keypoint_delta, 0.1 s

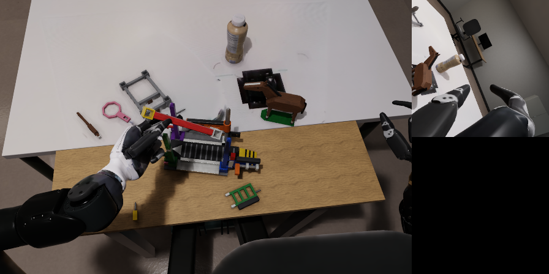R 379 554 341, -59 2 80, 35 -89 28, 26, tips -1 92 171, -1 139 178, -14 100 120, -32 100 120, -50 102 118. L -76 539 308, 78 -23 57, -28 69 66, 21, tips -1 101 163, -4 141 174, 7 102 116, 26 106 115, 44 111 111. Camera 872, 0 90 45, 100 0 0

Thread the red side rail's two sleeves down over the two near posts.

R500500500498504499502496501t500500500i500500500r500500500 L509508499499489495485514527t500500500i500500500
